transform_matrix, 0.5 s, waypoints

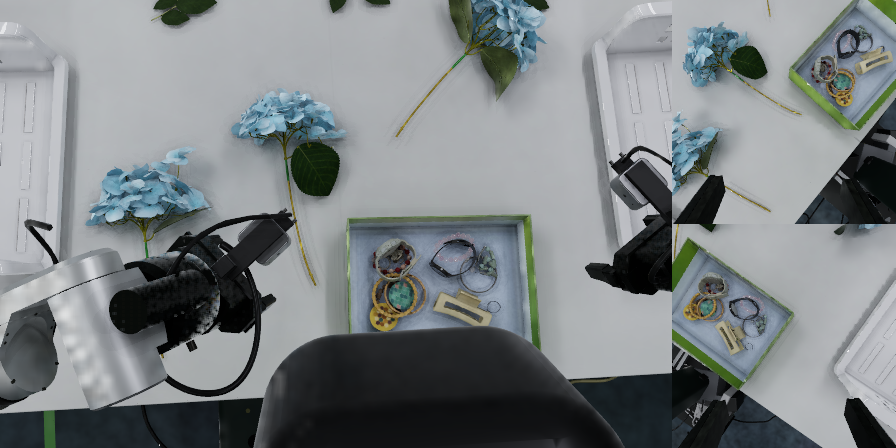R 261 -339 266, 22 24 -95, 57 -82 -7, 87. L 258 124 273, 26 -33 -91, -77 -63 1, 86. Camera 166 13 1055, 18 -1 -98, -6 -100 0
right matrix: 0.790 0.572 0.222 0.261 0.526 -0.817 0.236 -0.339 0.317 -0.069 -0.946 0.266; gripper: 0.087
left matrix: 0.579 -0.774 0.258 0.258 -0.700 -0.633 -0.331 0.124 0.419 0.011 -0.908 0.273; gripper: 0.086

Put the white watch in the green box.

right matrix: 0.789 0.572 0.222 0.262 0.526 -0.817 0.236 -0.339 0.317 -0.069 -0.946 0.266; gripper: 0.088
left matrix: 0.579 -0.769 0.271 0.257 -0.699 -0.639 -0.320 0.135 0.419 -0.004 -0.908 0.278; gripper: 0.088
